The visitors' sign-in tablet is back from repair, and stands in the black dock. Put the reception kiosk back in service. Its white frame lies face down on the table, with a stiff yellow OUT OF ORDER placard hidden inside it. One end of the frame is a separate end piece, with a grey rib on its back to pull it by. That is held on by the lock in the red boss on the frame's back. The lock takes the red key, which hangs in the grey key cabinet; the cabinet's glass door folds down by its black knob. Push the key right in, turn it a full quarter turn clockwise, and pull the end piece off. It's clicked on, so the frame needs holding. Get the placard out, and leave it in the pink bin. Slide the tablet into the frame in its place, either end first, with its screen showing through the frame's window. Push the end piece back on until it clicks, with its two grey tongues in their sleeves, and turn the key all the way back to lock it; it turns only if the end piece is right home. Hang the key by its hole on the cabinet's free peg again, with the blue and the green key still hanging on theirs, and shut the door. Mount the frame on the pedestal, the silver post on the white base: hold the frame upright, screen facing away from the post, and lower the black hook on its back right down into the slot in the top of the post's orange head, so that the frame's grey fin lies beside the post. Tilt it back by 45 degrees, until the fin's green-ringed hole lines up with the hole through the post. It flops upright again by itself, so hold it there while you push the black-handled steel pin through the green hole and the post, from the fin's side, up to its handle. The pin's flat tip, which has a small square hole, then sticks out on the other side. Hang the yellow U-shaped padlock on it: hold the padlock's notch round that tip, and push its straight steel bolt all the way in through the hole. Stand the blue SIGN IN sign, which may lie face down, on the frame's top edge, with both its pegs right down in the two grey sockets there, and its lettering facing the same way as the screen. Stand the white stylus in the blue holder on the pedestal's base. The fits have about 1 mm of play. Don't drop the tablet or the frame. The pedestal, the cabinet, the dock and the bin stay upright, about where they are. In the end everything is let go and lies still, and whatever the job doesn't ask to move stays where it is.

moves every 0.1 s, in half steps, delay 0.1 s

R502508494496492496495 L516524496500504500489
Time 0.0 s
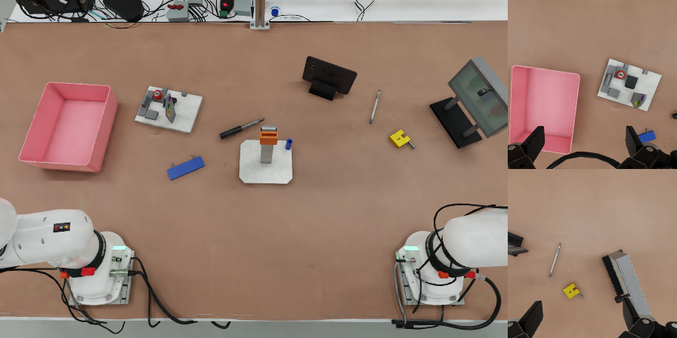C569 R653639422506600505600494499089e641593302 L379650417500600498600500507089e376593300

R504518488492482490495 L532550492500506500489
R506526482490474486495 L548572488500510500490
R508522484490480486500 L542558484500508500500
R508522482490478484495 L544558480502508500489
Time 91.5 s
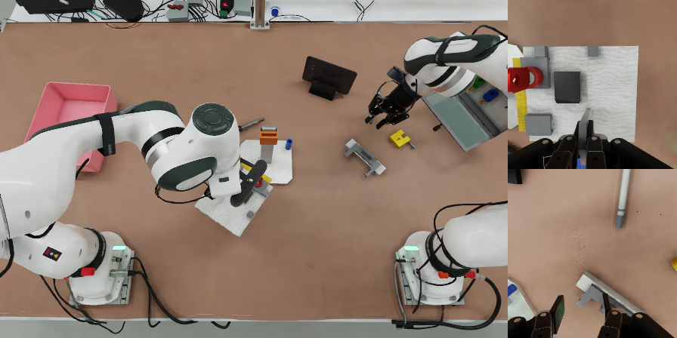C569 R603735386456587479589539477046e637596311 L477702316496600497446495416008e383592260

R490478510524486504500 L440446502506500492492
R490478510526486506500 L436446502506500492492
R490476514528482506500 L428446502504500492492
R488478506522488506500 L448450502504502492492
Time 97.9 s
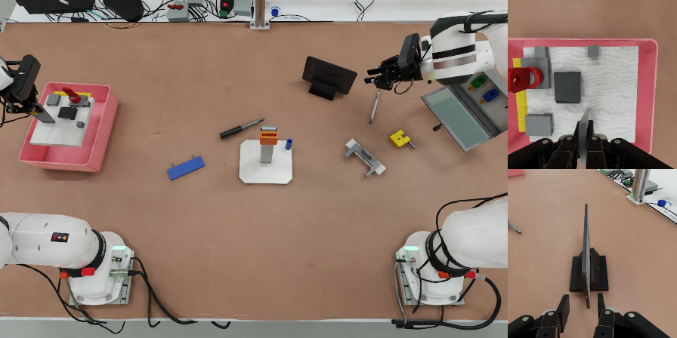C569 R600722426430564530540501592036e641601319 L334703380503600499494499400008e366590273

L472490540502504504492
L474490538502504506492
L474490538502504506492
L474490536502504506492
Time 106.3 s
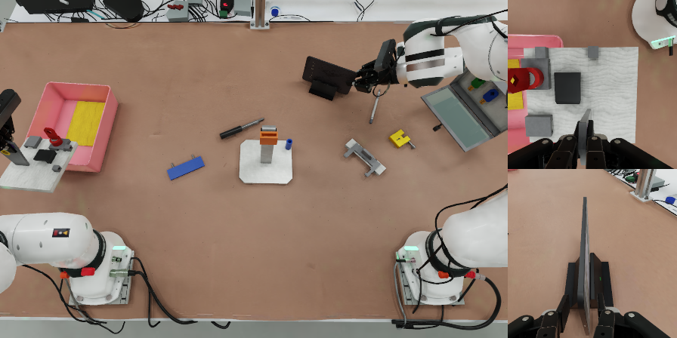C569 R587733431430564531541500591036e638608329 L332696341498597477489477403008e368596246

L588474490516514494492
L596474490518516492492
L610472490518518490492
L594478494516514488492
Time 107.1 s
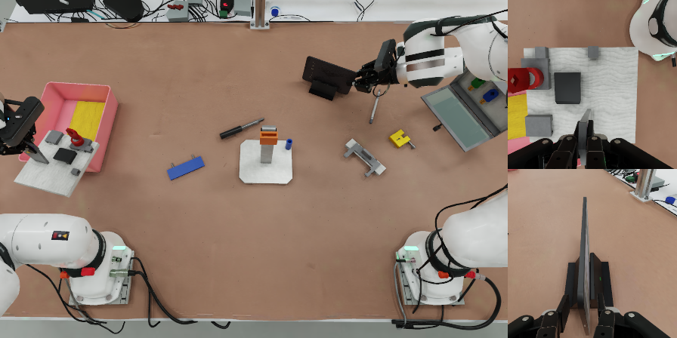C569 R587733431430564531541500591036e638608329 L351689338496599489475488404008e369607227

L598476494514516488492
L602474494514518486492
L614472492516520484492
L596476494512516486492
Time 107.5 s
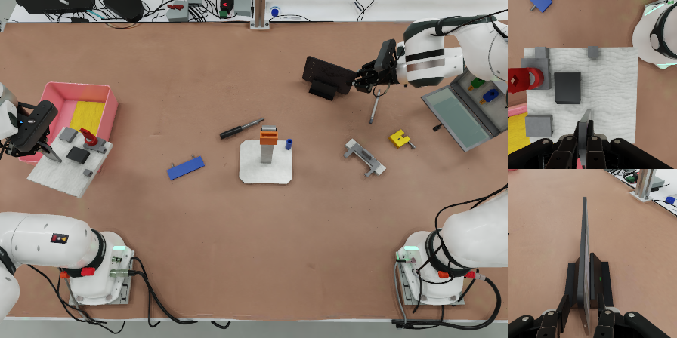C569 R587733431430564531541500591036e638608329 L364686337496600496466495406008e366613220

L598476492512516486492
L602474490514518484492
L614472490514520482492
L596476490512516484492
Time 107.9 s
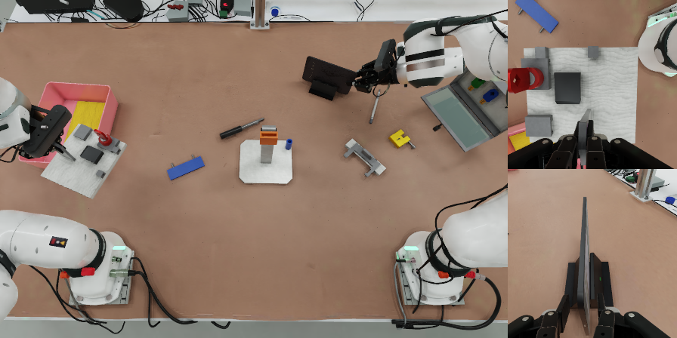C569 R587733431430564531541500591036e638608329 L376683336498600501459501409008e362618216

L600476490512516484492
L604474488512518484492
L616472488512520482492
L598476490510518484492
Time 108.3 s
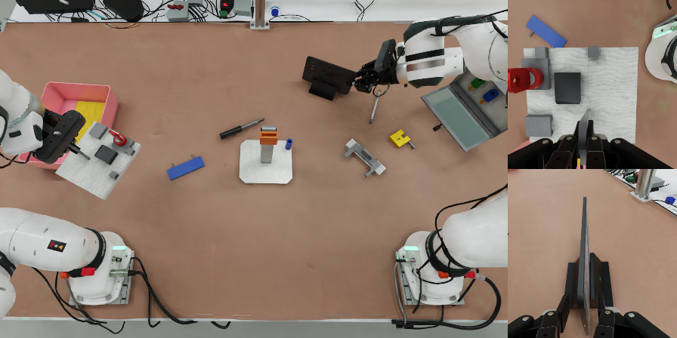C569 R587733431430564531541500591036e638608329 L387680335501600506452506412008e358622214

L600476492512518482492
L606474492512520480492
L618472492514522478492
L600476494512518480492
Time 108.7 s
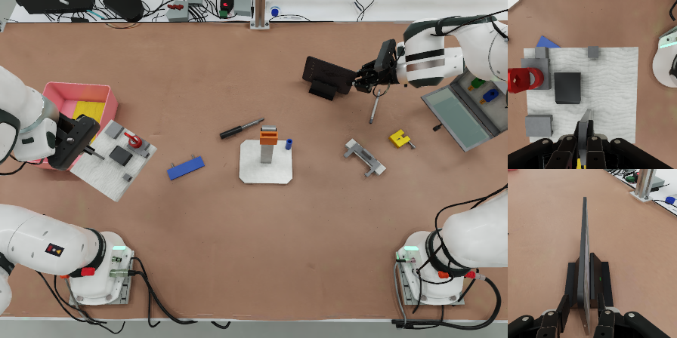C569 R587733431430564531541500591036e638608329 L397678333504599510446511417008e353624214

L602476492512518480492
L608476490510518480492
L618474490512520478492
L600478490508516480492
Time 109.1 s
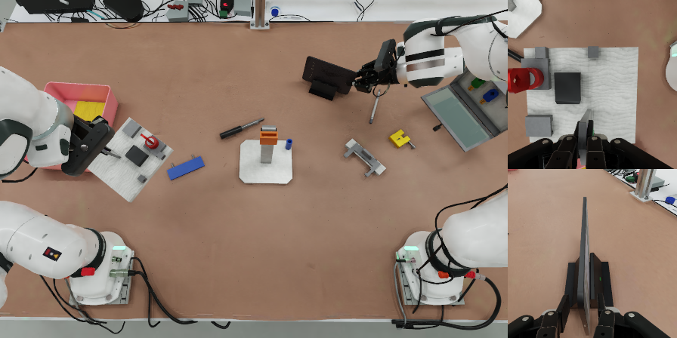C569 R587733431430564531541500591036e638608329 L410676332509598516439518423008e349625215

L602478490508518480492
L608478488508520480492
L622476488508522478492
L604480488504518480492
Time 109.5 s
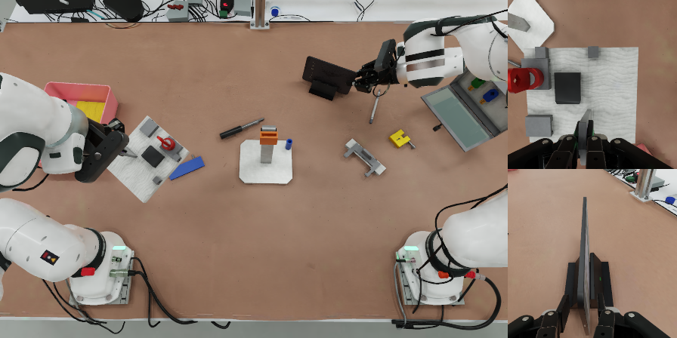C569 R587733431430564531541500591036e638608329 L420674331514597520434524429008e345625217

L606482488502518480492
L612482490502520480492
L626482490502522480492
L610486492500518482492
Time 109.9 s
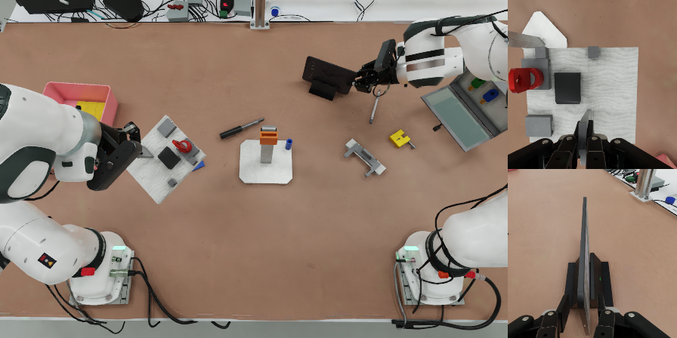C569 R587733431430564531541500591036e638608329 L433672329522594525430533437008e342624220

R500500500500500500465 L612486492498518482492
R500500500500500500465 L618484490498520482492
R500500500500500500465 L630480488500522480492
R500500500500500500480 L612482490498520482492
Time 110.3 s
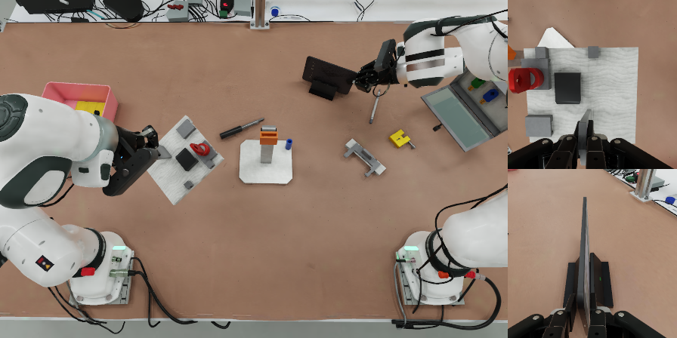C569 R587733431430564531541500591008e638608329 L444672328528592527426538444008e341620224

R500500500500500500492 L616482488496520482492
R500500500500500500493 L620480488496522482492
R500500500500500500493 L632478488498524480492
L614480490496520482492
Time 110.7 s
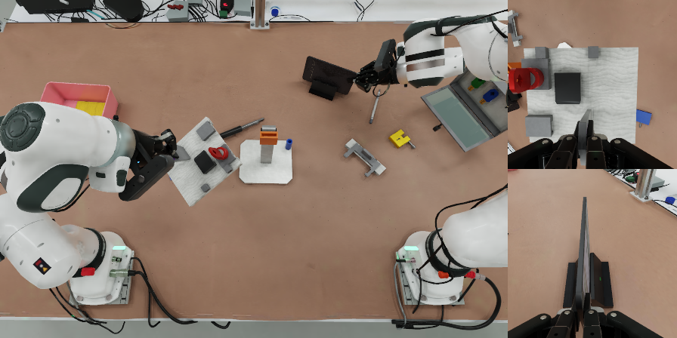C569 R587733431430564531541500591008e638608329 L456671326535590527424544452008e341615229

R500492500 L616484488496522482492
R500486500 L620484490496522482492
R500478500 L630484488498524480492
R500478500 L612484490496520484492
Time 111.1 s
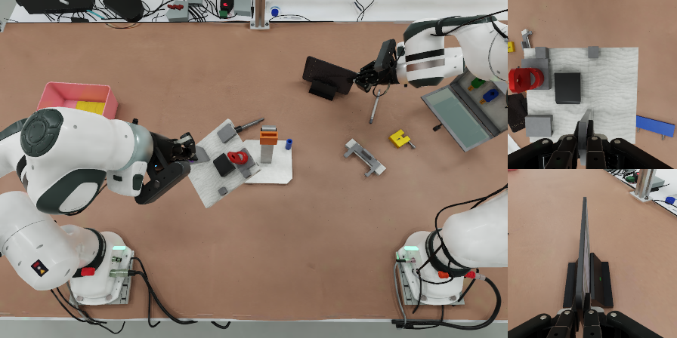C569 R587733431430564531541500591008e638608329 L468670324542587527423549460008e343609235

R500470500 L616488488494522484492
R500464500 L620486490494522482492
R500460498 L632486490496524480492
R500464496 L612488492496518482492
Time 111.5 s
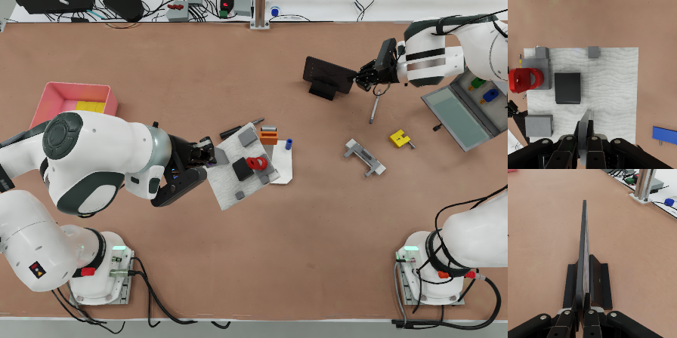C569 R587731431430564532541500591008e638607328 L480670322548584524422554468008e347603243

R502462496 L616492492494518482492
R502462494 L620492492494520482492
R502460494 L628490492496522480492
R502466494 L610492496496518482492
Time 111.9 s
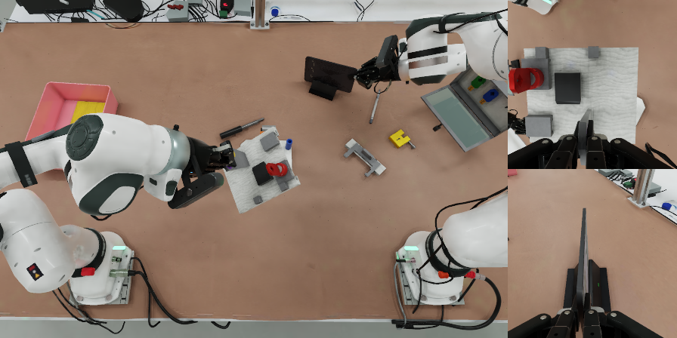C569 R587729432430563532541499591008e638606327 L490670320554581521422558475008e352598249

R502460492 L612494498494518482492
R502456492 L616496500494518482492
R502452492 L620494500494518480492
R502456492 L606496504494514484492
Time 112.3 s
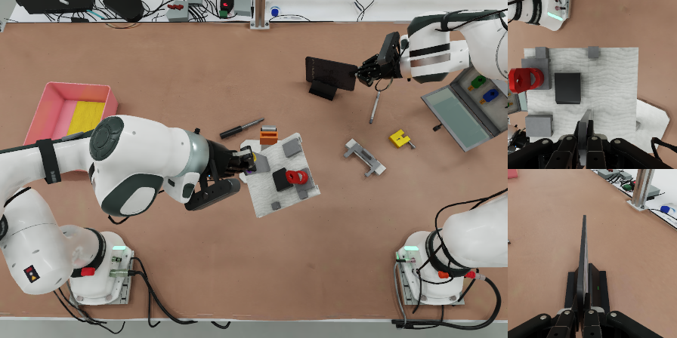C569 R587725432430563532541499591008e638605325 L502670317561578517424563483008e359594258

R504456490 L600498508494512484492
R504458490 L590498510496510486492
R504460490 L582496512496510486492
R504462492 L574498512496508488492
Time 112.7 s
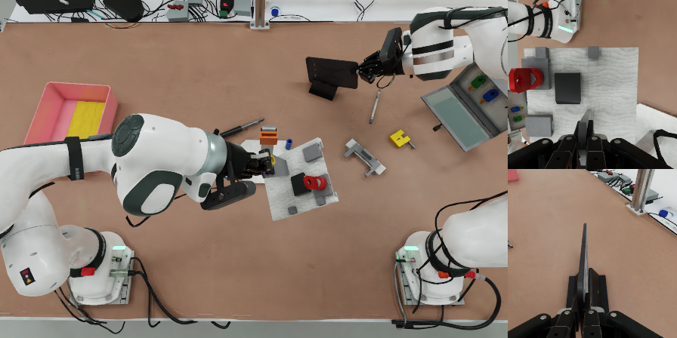C569 R587721432430563532541499591008e638603322 L514670315566574511426567489008e367591266

R504466492 L566498514496506488492
R504468492 L560498516496504490492
R504472492 L554498516496502490492
R504472492 L550500516498500492492
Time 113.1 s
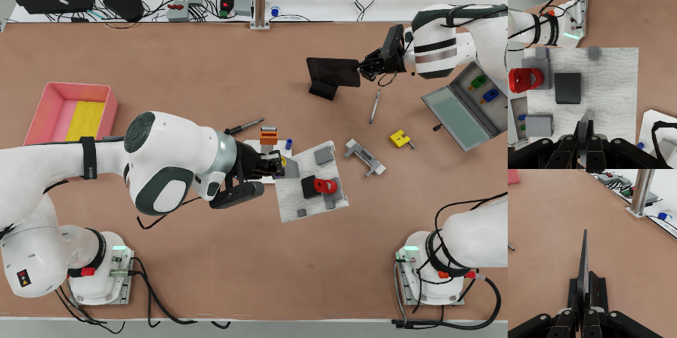C569 R587718432430563532541499591008e638602321 L519669315568573508428569492008e371590270

R504474492 L550500516498500492492
R506472492 L550500516498500492492
R506476492 L544500518496500492492
R506478492 L538500520496498492492
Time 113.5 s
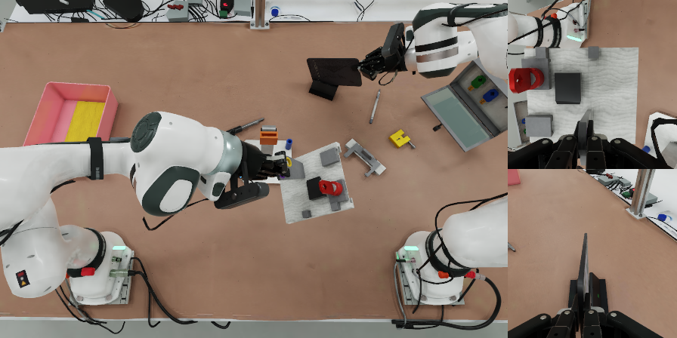C569 R587717432430563532541499591008e638601320 L522669314569572507428569494008e373590271

R504480492 L532502520498498494492
R504482492 L530502520498496494492
R504482492 L528500520498496494492
R504484494 L528500520498496494492
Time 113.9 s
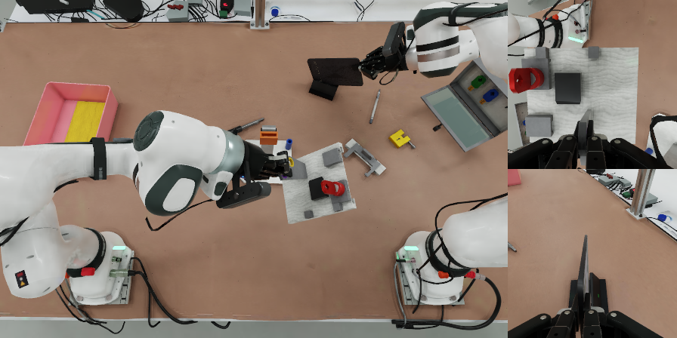C569 R587716431430564532541500591008e638601319 L523669314570571507429570493008e374590272

R502488494 L524502518
R498494496 L518504512
L512502506
R496504500 L504500500
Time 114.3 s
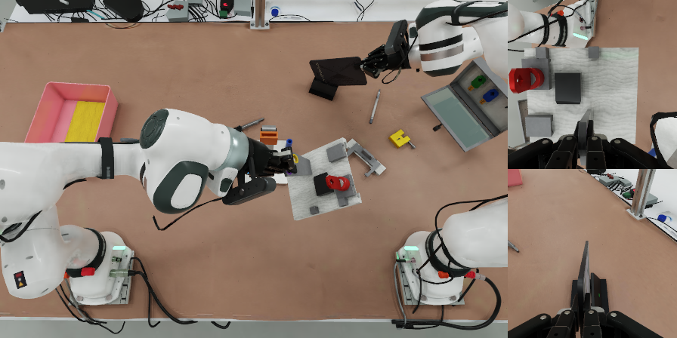C569 R588714431430564531541500591008e638600317 L526670317571570507430571492008e377590274

R496504502 L498496498
R496504502 L494494498
R496506502 L492496498
R496506502 L492496498
R498506502 L492496498
R498506502 L492496498
R498506502 L492496498
R498506502 L492496498
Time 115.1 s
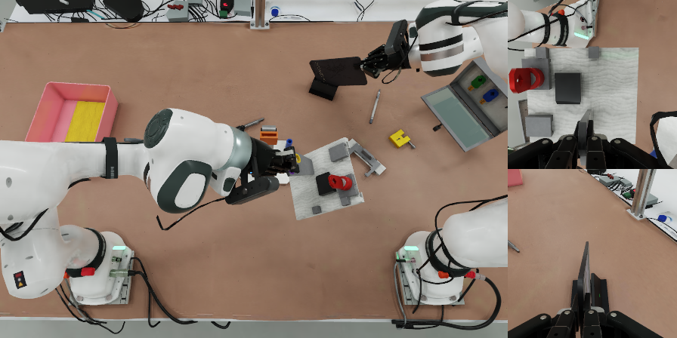C569 R587714431430564531541500591008e637600317 L527670317571570507431572492008e378590275

R498506502 L492496498
R498506502 L492498498
R500504502 L492500498
R500504502 L492502498
R500504502 L494504498
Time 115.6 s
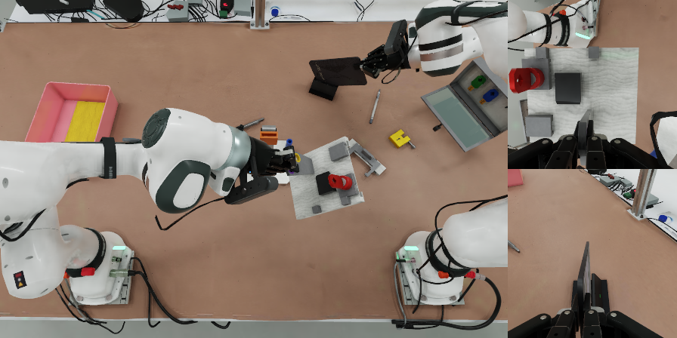C569 R587714430430564531541500591008e637600317 L526669317571570507431572492009e378590274

R500504502 L496504498
R500504502
R500504502
R500504502
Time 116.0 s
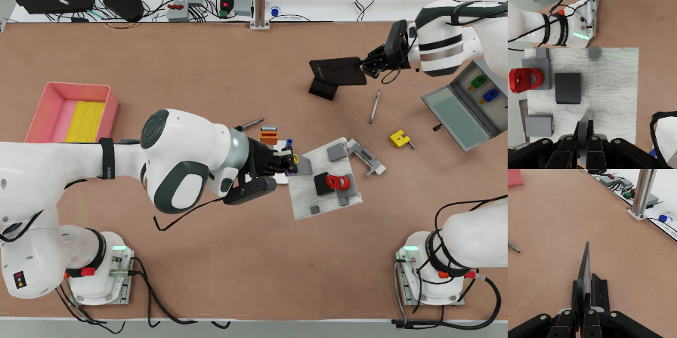C569 R587714430430564531541500591008e637600317 L526670317571570507431572492009e377590274

R500504502
R502500502496500490493 L514506526502500502492
R502494502492500480493 L526514552504500506492
R502490504490500476493 L534518568506498506492
R500480504490502470493 L546526588508498508492
R504474502490502466493 L558534600510498510492
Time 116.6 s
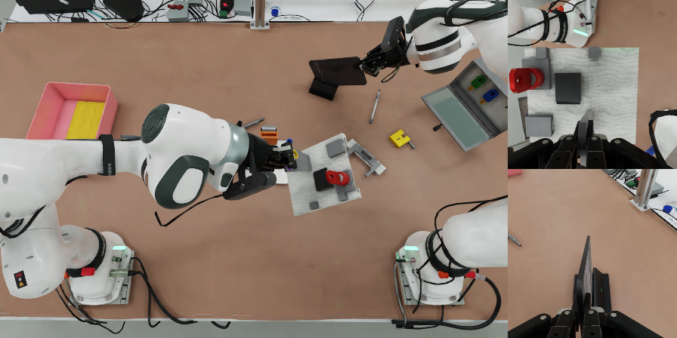C569 R587714431436572526539502592008e636600317 L526670322571570509430571492009e379590275

R508472500492502466493 L562538596510498512492
R510464498492502466493 L566540598510498512492
R514456498492502466493 L568540600508498512492
R516454498492504470492 L564536592506496510492
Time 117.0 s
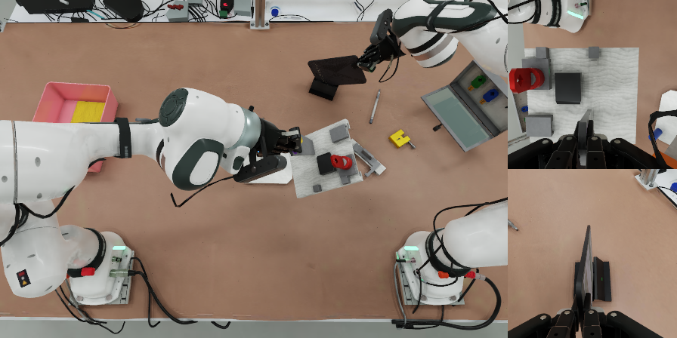C569 R586713431451585520539502592008e633599316 L531673334567573513427568496009e387591280

R514446498492502470492 L564538596506496510492
R516440498490502470493 L564538594508496510492
R514438500490502472493 L560538590506496510492
R510444502496502482493 L550532568504496506492
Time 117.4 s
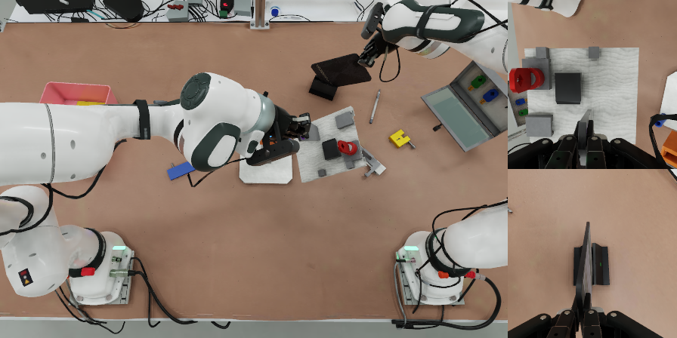C569 R587710430467593513540501591008e631599315 L536676345564575516424565498009e395593285

R508436504496500480493 L540526546502496504492
R508432502494500476493 L530522528
R508432502494500478493 L524518518
R502430506498500486493 L520516516
